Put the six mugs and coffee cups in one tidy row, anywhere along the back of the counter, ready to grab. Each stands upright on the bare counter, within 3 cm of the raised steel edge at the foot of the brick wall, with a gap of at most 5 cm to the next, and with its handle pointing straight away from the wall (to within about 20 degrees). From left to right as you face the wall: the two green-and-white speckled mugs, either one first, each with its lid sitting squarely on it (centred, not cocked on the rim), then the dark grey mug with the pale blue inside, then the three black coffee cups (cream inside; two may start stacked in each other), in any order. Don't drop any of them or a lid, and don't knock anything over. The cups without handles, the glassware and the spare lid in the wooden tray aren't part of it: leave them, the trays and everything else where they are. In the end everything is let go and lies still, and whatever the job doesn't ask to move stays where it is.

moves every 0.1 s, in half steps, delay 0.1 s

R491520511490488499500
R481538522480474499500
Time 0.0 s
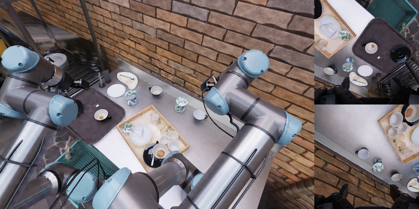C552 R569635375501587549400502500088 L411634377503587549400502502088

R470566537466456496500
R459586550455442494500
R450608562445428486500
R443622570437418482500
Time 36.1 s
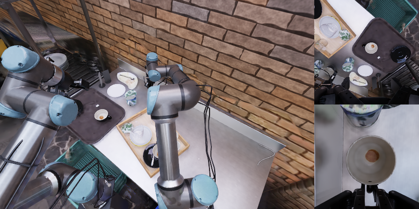C552 R489731470493600506443501418014 L411634377503587549400502502087

R500506500498502501486
R499492498498502501486
R499478498497502499486
R502452499
R501428502
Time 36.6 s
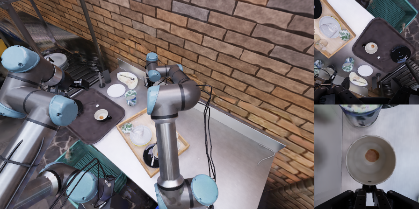C552 R489731470493600504443500418014 L411634377503587549400502502087

R501400504
R499384503
R499406503
R499430503
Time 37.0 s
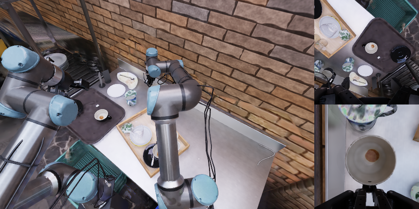C552 R489720470493600504442500418014 L411634377503587549400502502087

R499456503
R499474503
R499484503
R499488503
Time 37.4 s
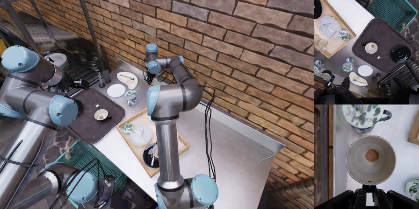C552 R489716470493600504442500418014 L411634377503587549400502502087

R501492502
R500494500
hold
hold
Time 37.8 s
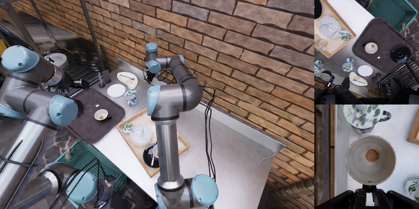C552 R489714470493600505442500418014 L411634377503587549400502502087

hold
hold
R500504500
R500504500
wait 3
R502480499500496500490
R503456498500494500490
R510422491500484500490
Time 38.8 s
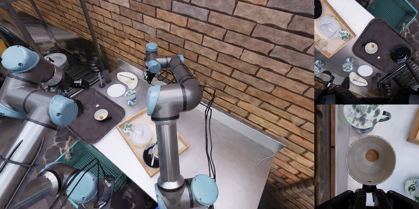C552 R489714470493600504443500418014 L411634377503587549400502502087

R516390484501476502490
R544372458503464501490
R569366434501456502490
R601392403501448502490
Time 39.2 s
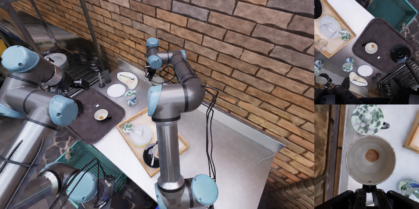C552 R492701467493600504452500412014 L411634377503587549400502502087

R623422379500444500490
R638460361500440500490
R647490353500440500490
R651514348501440502490
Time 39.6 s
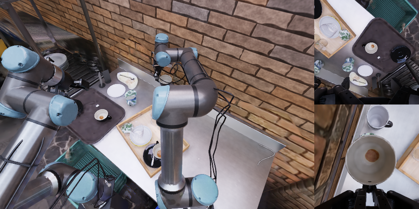C552 R508693453492600502474500403014 L411634377503587549400502502087

R652530347501440502490
R652538347501438502490
R652544347501438502490
R651546345500438500490
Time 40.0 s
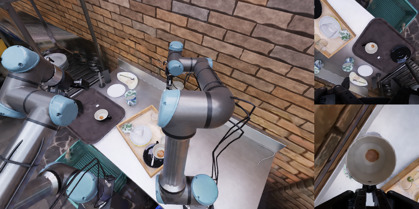C552 R526697435491600500500500400014 L411634377503587549400502502087

R651548345500438500490
R651548345500438500490
R652548347500440500490
R651548348501440502490
